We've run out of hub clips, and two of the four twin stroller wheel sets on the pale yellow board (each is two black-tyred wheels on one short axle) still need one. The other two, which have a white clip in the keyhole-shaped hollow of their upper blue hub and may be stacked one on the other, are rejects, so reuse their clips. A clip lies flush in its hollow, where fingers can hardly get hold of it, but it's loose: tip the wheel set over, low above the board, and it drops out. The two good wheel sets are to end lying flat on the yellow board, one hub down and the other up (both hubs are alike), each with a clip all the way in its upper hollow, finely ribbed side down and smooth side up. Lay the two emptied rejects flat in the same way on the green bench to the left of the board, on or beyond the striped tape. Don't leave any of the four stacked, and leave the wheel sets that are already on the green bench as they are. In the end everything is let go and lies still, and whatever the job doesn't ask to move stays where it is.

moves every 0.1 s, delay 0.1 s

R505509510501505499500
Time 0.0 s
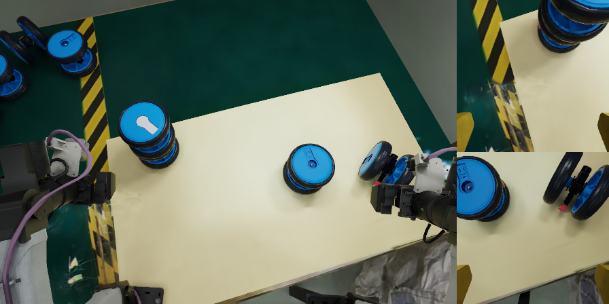C570 R598664289501590543600501495094 L418663299502589546600500495094

R510517520502510498500
R516533535505518496488
R521542547508525494488
R521546551512529494486
R523542553517532493492
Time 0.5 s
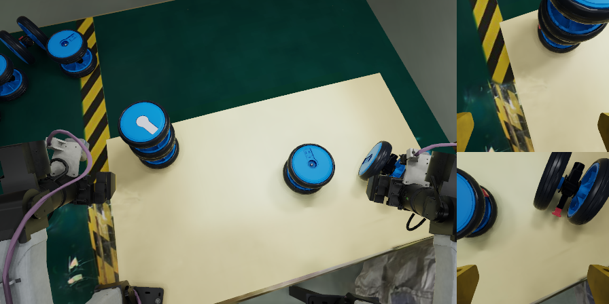C570 R601677297510590542598498480081 L418663299502589546600500495094

R520532545519530493492
R517523540520527494495
R514512531519522495495
R512507524516518496500
R508500516512512497500
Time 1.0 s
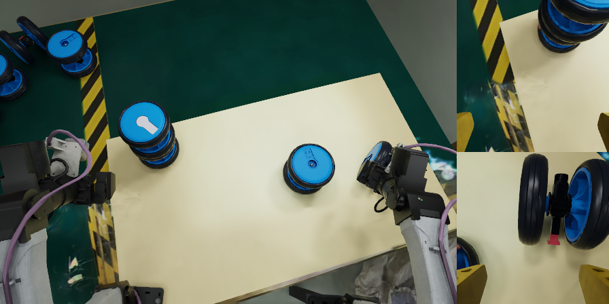C570 R605692308528584547588497453070 L418663299502589546600500495094

R506497512508507498500
R503497507505504498500
R502499504503503498500
R501500502
R501501502
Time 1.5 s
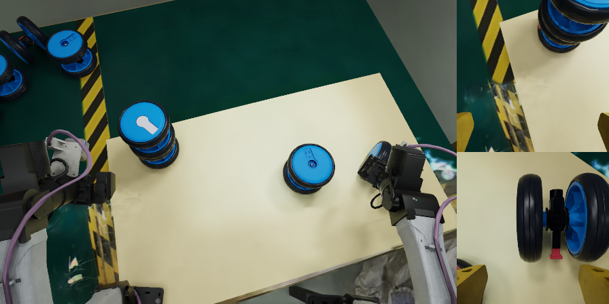C570 R607692312534579552584500445069 L418663299502589546600500495094

hold
hold
hold
hold
R501513505
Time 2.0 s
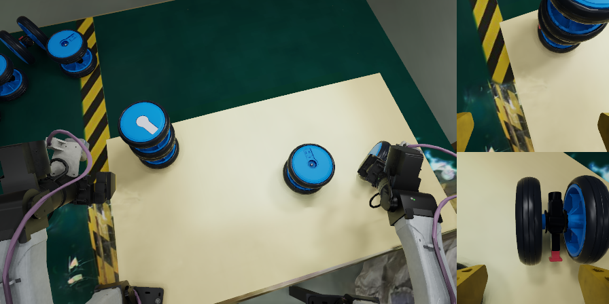C570 R608692312536577552583500444069 L418663299502589546600500495094

R504525510
R507536515
R510537518
R512529522
R515522524504500500500
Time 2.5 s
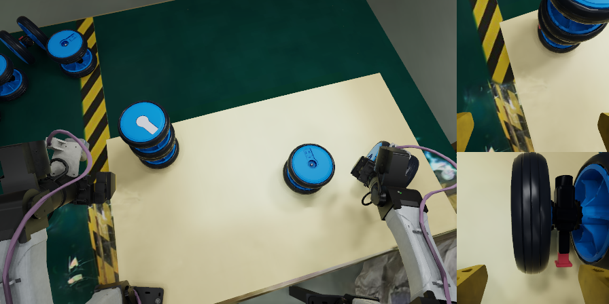C570 R608705315536580549583498444069 L418663299502589546600500495094

R514515522504499500500
R512511518504499500500
R507504512503498501500
R504499507503498501500
R503498504502498501500
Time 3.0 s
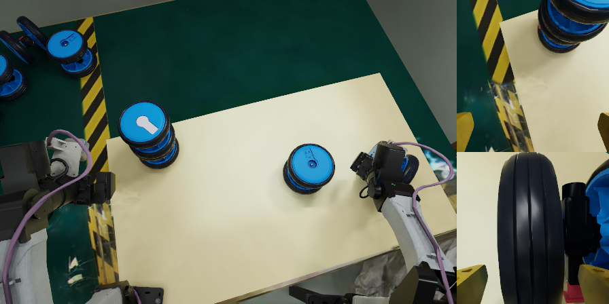C570 R612712321537578550582498442069 L418663299502589546600500495094

R502498502
R502499501
hold
hold
hold
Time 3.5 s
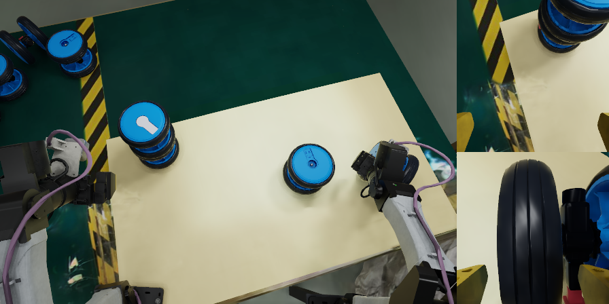C570 R613712322537578551582499443069 L418663299502589546600500495094

hold
hold
hold
hold
hold
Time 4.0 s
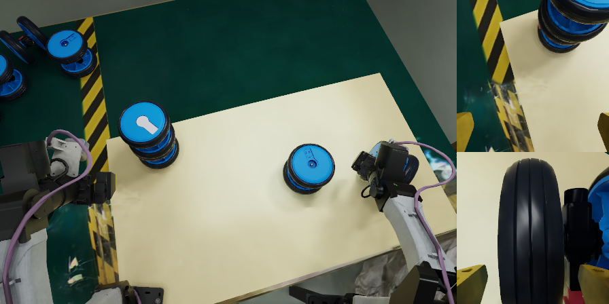C570 R613712322535578552583500444069 L418663299502589546600500495094

R500499500500500500460
R500499500500500500460
R500499500500500500460
R501499499500500500467
R501499499500501500468
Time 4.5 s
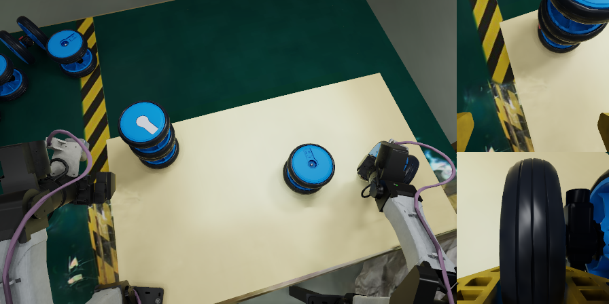C570 R613712322535578552583500444033 L418663299502589546600500495094

R501499500500500500468
R501486501
R501474502
R501459502
R501445504
R503433508508502501490
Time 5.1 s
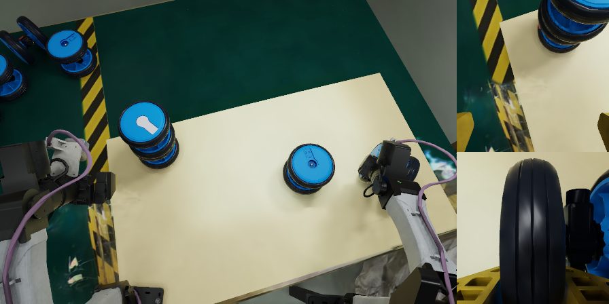C570 R612710321533581548583499445033 L418663299502589546600500495094

R504428510512504503490
R508426515519507511490
R511426521524510517490
R513429525529511523490
R512430528532511526490
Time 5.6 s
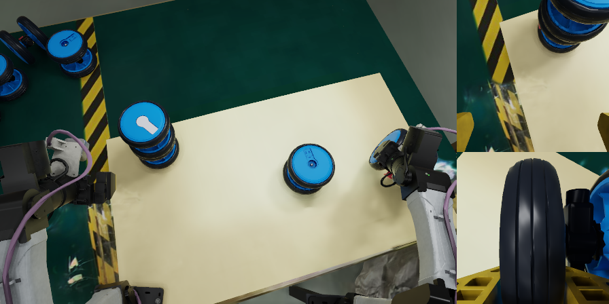C570 R616690325528579555578515439033 L418663299502589546600500495094

R510437528534509528490
R509440528536507529490
R511442527538505529490
R512440526541503529490
R512442520542500528490
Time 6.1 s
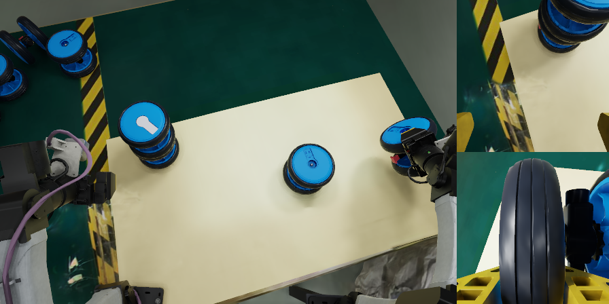C570 R624679330513567573552558437033 L418663299502589546600500495094

R510444513542496528490
R508445504543492527490
R507443497544489525490
R502452489542485521490
R497461484540482517490
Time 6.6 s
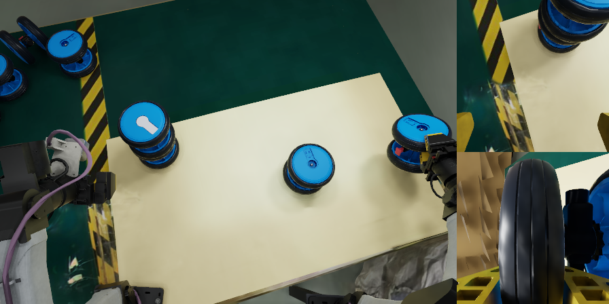C570 R634680328496542591514590459033 L418663299502589546600500495094

R489473480535480511490
R485484478530479506490
R483492481525480501490
R483497483520482498490
R484495487517486494490
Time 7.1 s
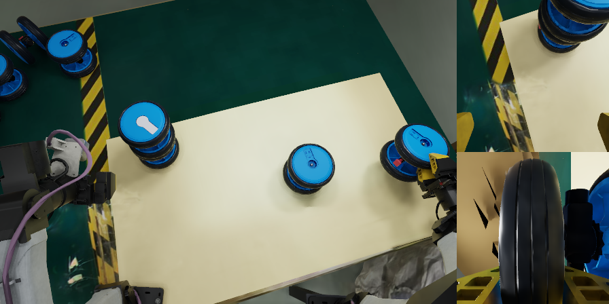C570 R635687319480514597492598484033 L418663299502589546600500495094

R486492490515488492490
R489493494513490491490
R491498495511492492490
R493505497509494492490
R493509497508495493490
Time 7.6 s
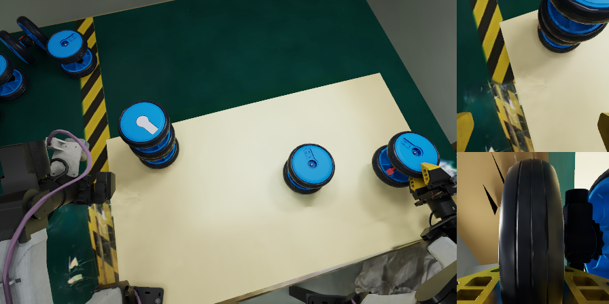C570 R632693315472506596491599492033 L418663299502589546600500495094

R494512498508495492490
R494513499508496492490
R495510499508496492490
R495507499507497492490
R495502499507497491490
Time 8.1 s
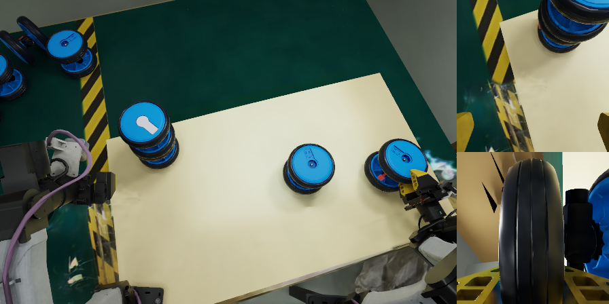C570 R631704314471505596490599492033 L418663299502589546600500495094

R496500499507497491490
R497501500507497492490
R497504500507497492490
R496504500507497492490
R497507501505498494490
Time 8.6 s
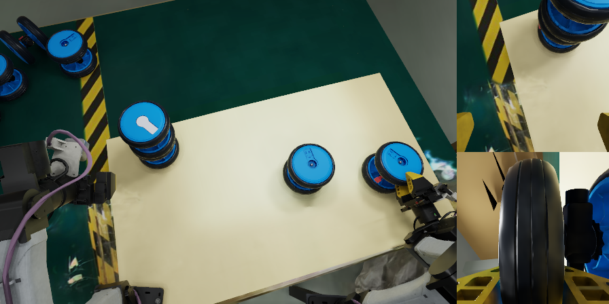C570 R631709314470503595494600495033 L418663299502589546600500495094

R497509501503498496490
R497511501502499498490
R497510501
R498509502
R498508502
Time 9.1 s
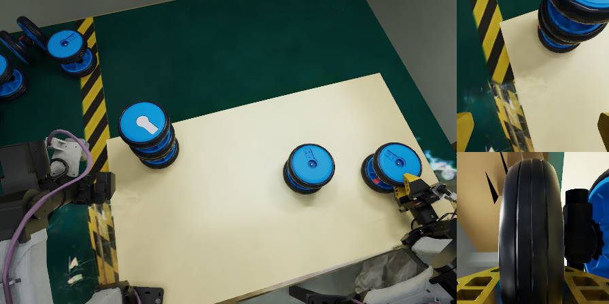C570 R630710313468500595499600499033 L418663299502589546600500495094

R499507502
R499507502
R499507502
R499507502
R500507502
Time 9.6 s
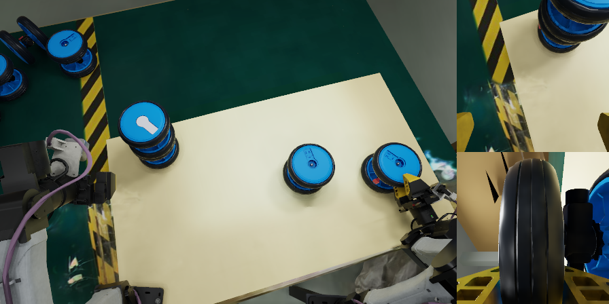C570 R630710313468500595500600500033 L418663299502589546600500495094

R500507502
R500507502
R500507502498500502525
R500507502498500502525
R500507502498500502522
R500502501
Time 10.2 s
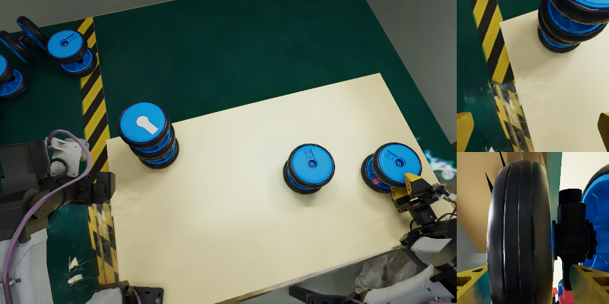C570 R630712313468501595498600498056 L418663299502589546600500495094

R500498501
R499497501
R500494499501500498505 L502501504502495496500
R501491497501500498505 L504501507505490493500
R504491488501500498505 L507502513509483486494
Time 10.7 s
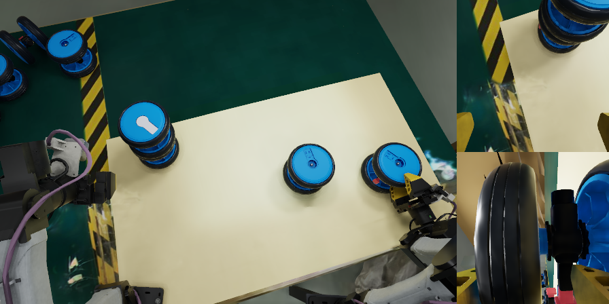C570 R630713313468502595496600497059 L418663299502589546600499497094

R508491478 L510501517513477481495
R511491467502499498505 L514497521517472475493
R511492458502499498500 L516494525519470471495
R511490465501498497500 L516491526520469467493
R511488474500498496500 L516490527520470465500
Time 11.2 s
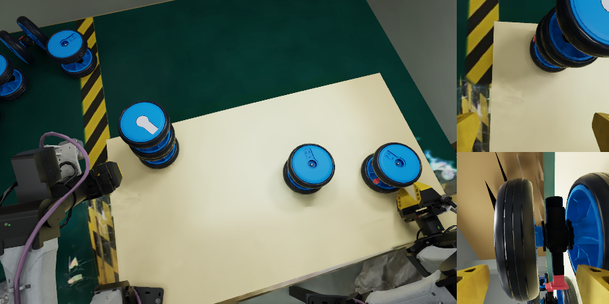C570 R636713305472502596495600497066 L422668303507582557593475525084

R514486490498499495500 L517488525519471462494
R519488500496501495500 L518487523519473461500
R520489504493502496500 L518485521517475460494
R519492503490503497500 L518484519517477459495
R514492499488504498500 L517483516515480462495
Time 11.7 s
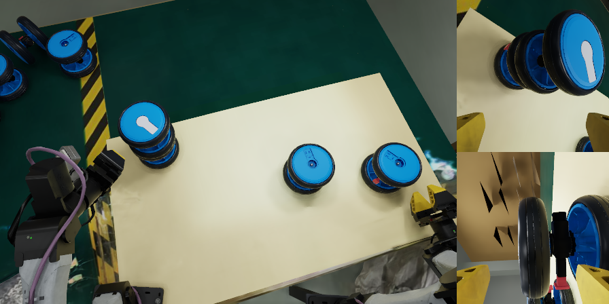C570 R643709304474507596501600493066 L428670308515567573561436547075

R510493496487504498500 L516484513514484464500
R502492491485502498500 L513483511512487469500
R497490488484501498500 L511483510511490473500
R490486484484499498500 L509484508509493479500
R484484480485497498500 L508486506508495484500
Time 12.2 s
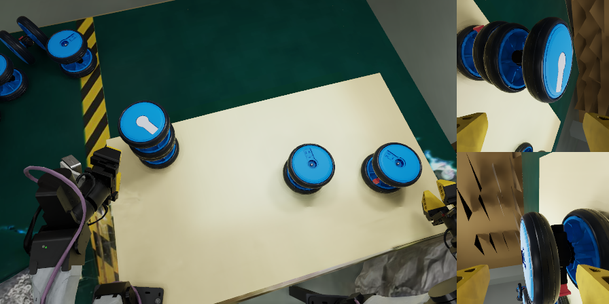C570 R647704304478523595506597478066 L433669311522552582522415548072

R478485478486496499500 L506487504507497489500
R475485477487495500500 L504489503506499494500
R475485477489495501500 L503490502505500496500
R477484479491495501500 L502491502505501498500
R481486482494496500500 L502493502504501499500
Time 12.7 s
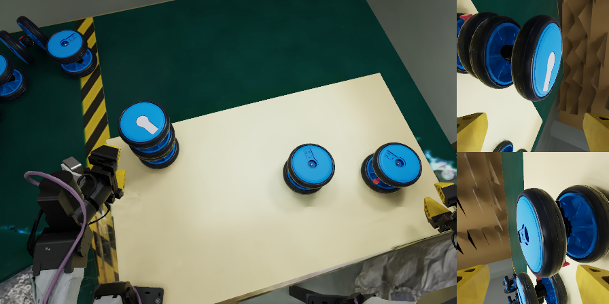C570 R641699299474539588511592463066 L434668312523547585511412546072

R484487484496497500500 L501494501503501499500
R489489488 L501496501
R494489492
R498489494
R500488496
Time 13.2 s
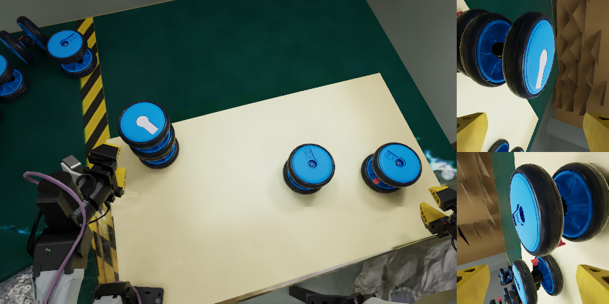C570 R636698295470544585511590457066 L435666313525544586510410543072

R501487496
R501487497
R500489497
R499492499
R499496500
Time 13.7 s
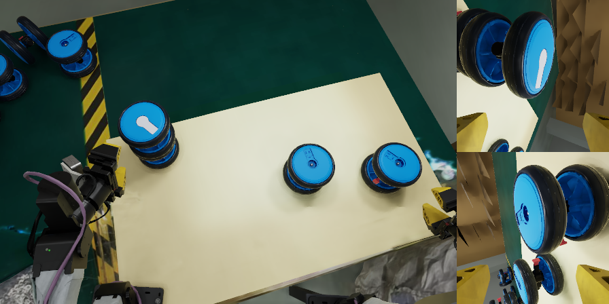C570 R637696294471544585512590458066 L435666313525544586510410543072

hold
hold
L500499508504499499500
L501498516508499498500
L502499524515499496500
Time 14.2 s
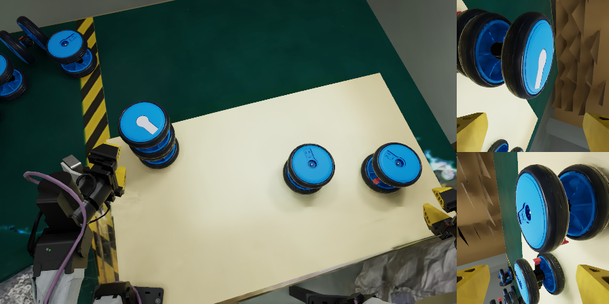C570 R637695294471543585512590458066 L435666313525543587510410542072

L503498530520499495500
L504502527524499494500
L504500521527499493500
L504498511528499493500
L503494505527500494500
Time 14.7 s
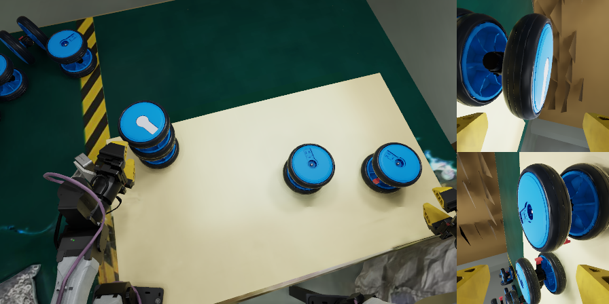C570 R636695294471543586512590459066 L436675320527526593504403526072

L502495504523500495500
L501499505519500497500
L503497514514500498500
L505493521511500499500
L507487527509500499500
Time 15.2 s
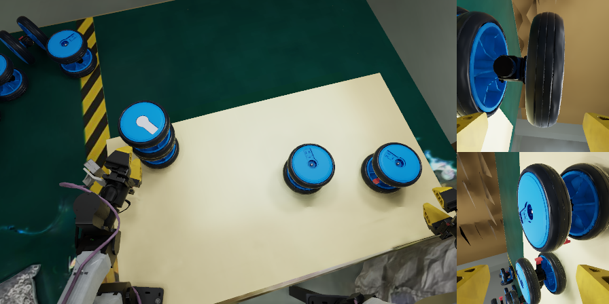C570 R636695294471543586512590459066 L437683322528509596500400510072

L507484530508499499500
L505479529508498499500
L503480525507497500500
L500485517506497500500
L498488511505497500500
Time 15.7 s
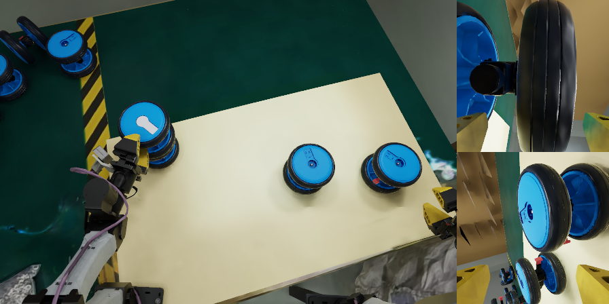C570 R636695294471543586512590459066 L441682331530506595499400506072

L497490507504497500500
L497490506503498500500
L498491506503498500500
L498491506503498500500
L498493505
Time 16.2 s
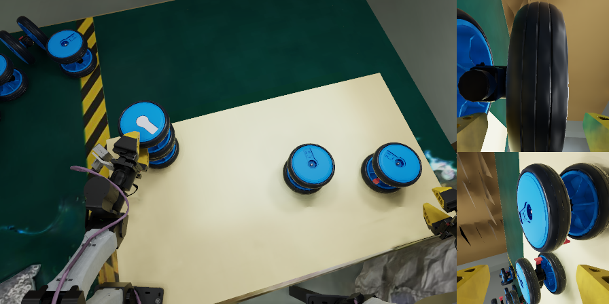C570 R636695294471543586512590459066 L441681332529504596499400504072

L499496503
L499498502
hold
hold
hold
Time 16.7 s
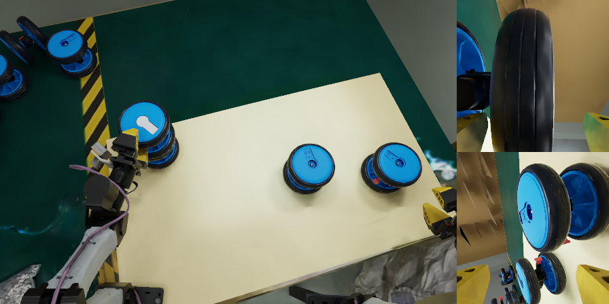C570 R636695294471543586512590459066 L440679334527502596499400502072

hold
L500501500499500500460
L499501500499500500460
L500501500499500500460
L500498499501500500466
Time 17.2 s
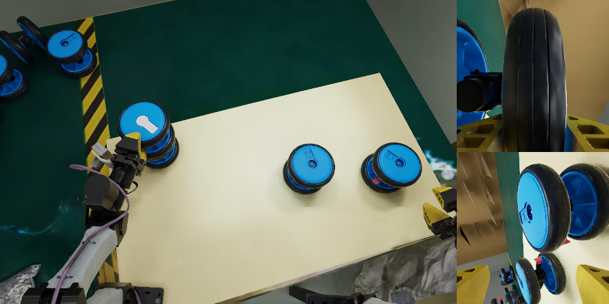C570 R636695294471543586512590459066 L440680334527503596499400503033

L500497499501500500467
L500497500501500500467
L500485502501500500467
L500474504
L500460503
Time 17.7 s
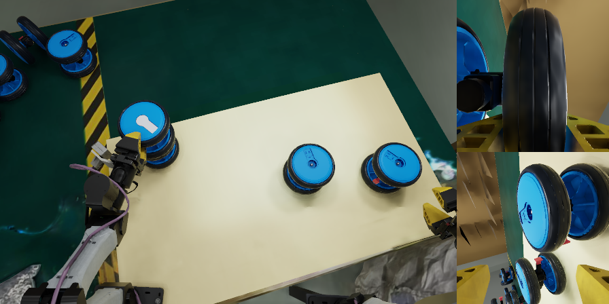C570 R636695294471543586512590459066 L440680334527503596499400504033

L500448500
L502437496505500500490
L504431494507501500490
L518437490505502502490
L532446487503504505490
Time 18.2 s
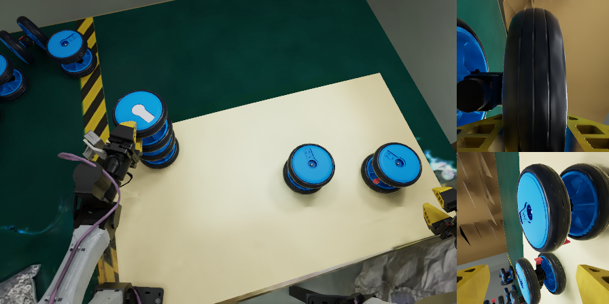C570 R636695294471543586512590459066 L441666336527508596500400508033

L550460480500506509490
L559470475498507513490
L559485469498506516490
L554495465499505518490
L545505462501504520490
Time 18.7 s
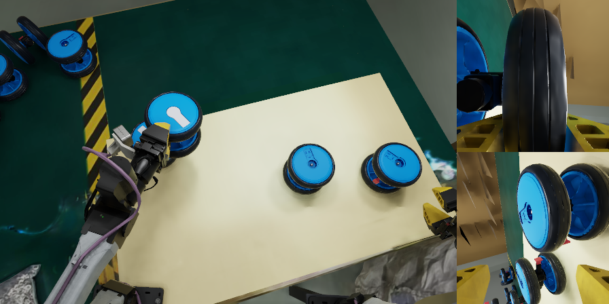C570 R636695294471543586512590459066 L464659329538517591511402514033

L539508461503504520490
L534509458506505521490
L531512456507505521490
L526519453508506522490
L522524453508506524490
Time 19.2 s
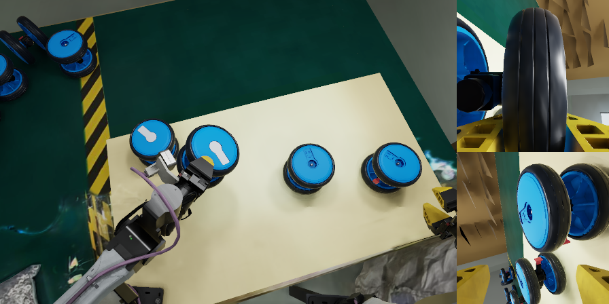C570 R636695294471543586512590459066 L489669308547533582542410513033

L515526454509506525490
L511525457511505526490
L504521465512503525490
L500518473513502525490
L496517481513500525490
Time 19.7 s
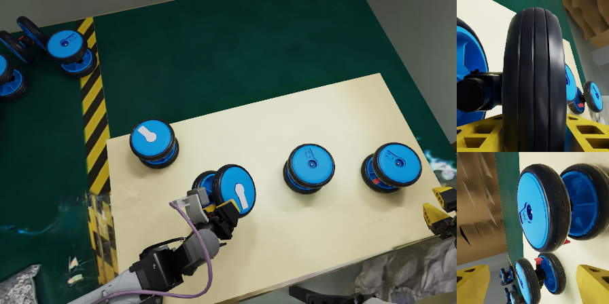C570 R636695294471543586512590459066 L500681288549544576568426499033

L494521486512499526490
L492526491512499530490
L492529494512499532490
L490527500512498534490
L490524503512497535490
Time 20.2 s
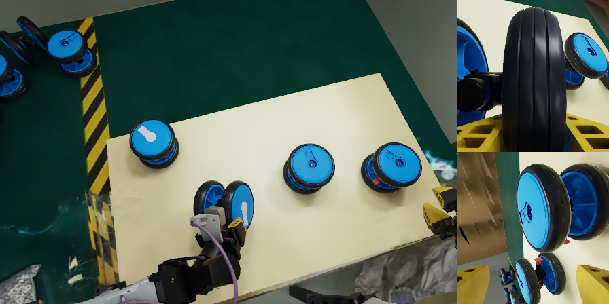C570 R636695294471543586512590459066 L503692279539551577588455485033

L490517506512496535490
L491510507513496534490
L490506507513496534490
L487505507513496536490
L486503506514496537490
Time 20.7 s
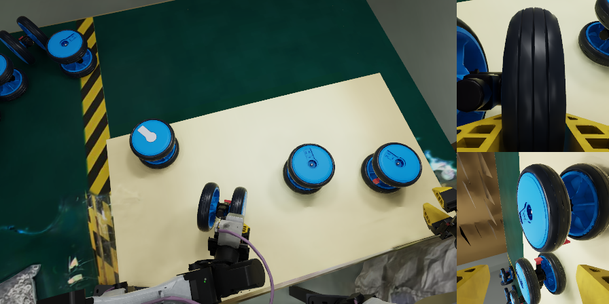C570 R636695294471543586512590459066 L504702278520558579598492481033

L484501506514497539490
L484498506515498540490
L483495506515498541490
L484492506516499541490
L485489506517500541490
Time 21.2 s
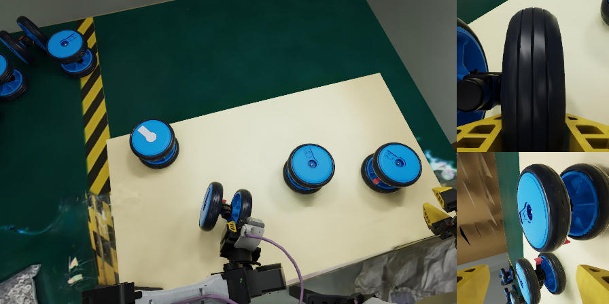C570 R636695294471543586512590459066 L507707278499557582594530481033

L484486506517501538490
L485483505516502535490
L484481505515503530490
L485480506514503526490
L485480506513503521490
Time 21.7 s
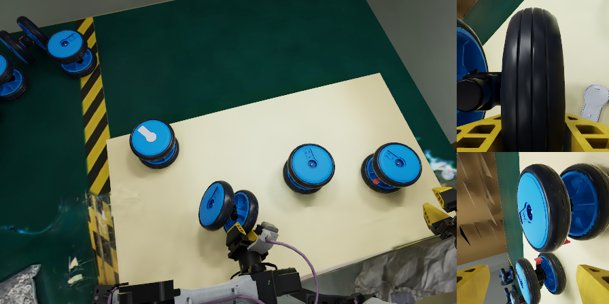C570 R636695294471543586512590459066 L508709278485549586580557482033

L486481507512502518490
L487482506512502515490
L488483506511502514490
L488483506511502513490
L488483505511502512490
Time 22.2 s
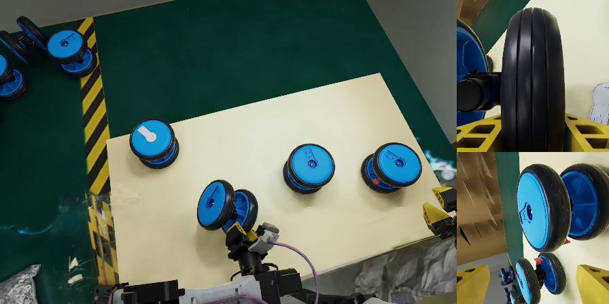C570 R636695294471543586512590459066 L507708278483546587577562483033

L490484505510502511490
L491486504508502510490
L493489504506502508490
L495492503505501506490
L497495502503501504490
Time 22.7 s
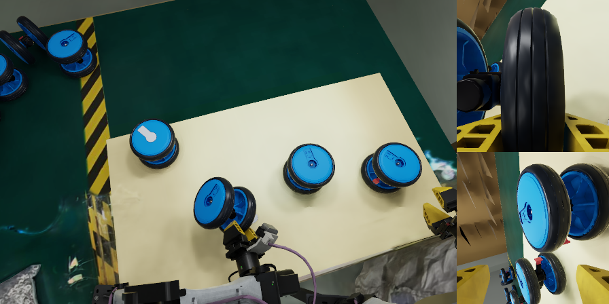C570 R636695294471543586512590459066 L505704279480538590571569486033

L498498501
hold
hold
hold
hold
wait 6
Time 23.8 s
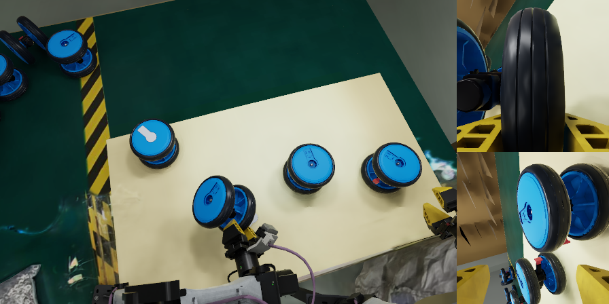C570 R636695294471543586512590459066 L505703279480535591569571487033

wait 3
L500494499498499493490
L500486499497499486490
L501472502495498475490
L502458504493498466490
L506448520494493461490
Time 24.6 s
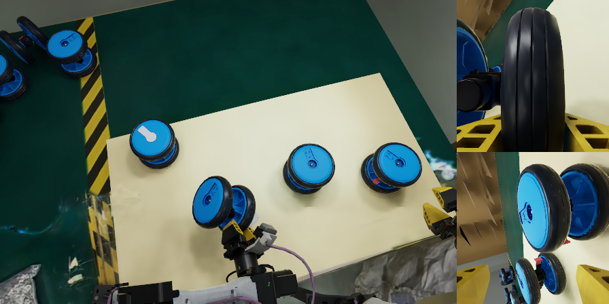C570 R637695294471543586512590459066 L505701279484539591576563486033

L509449534494488460490
L510454550495483463490
L511456558496481463490
L506456560498481464490
L502460560499481466490
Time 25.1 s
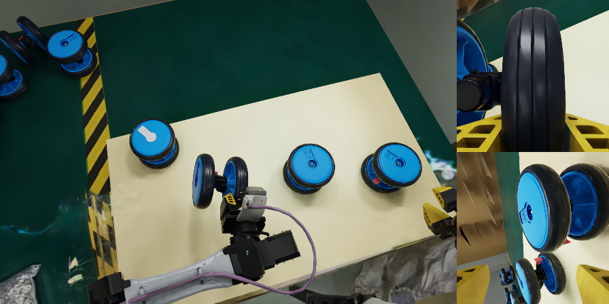C570 R637695294471543586512590459066 L504681296485548586597524504033

L496463558500483468490
L492462557502484468490
L486459556504485468490
L483456555506485468490
L479454554507486468490
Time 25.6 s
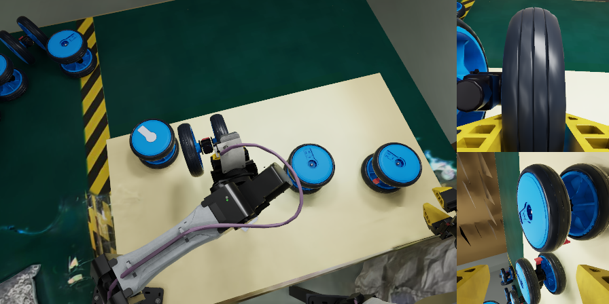C570 R637695294471543586512590459066 L498668318479551584596494528033

L476454552509486469490
L472456550510487469490
L468458550512488470490
L465463551513488470490
L464466553515489470490
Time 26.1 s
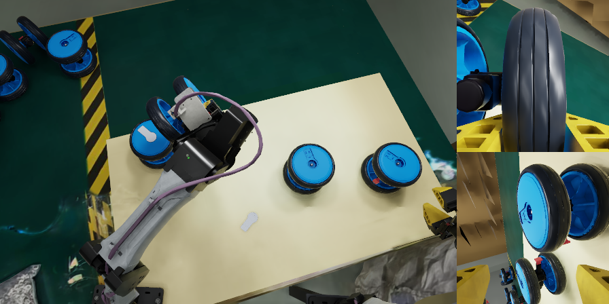C570 R637695294471543586512590459066 L480652340472549583578461549033

L464472556518489470490
L464476558520490471490
L464482559522491472490
L464486561524492473490
L463493560525494475490
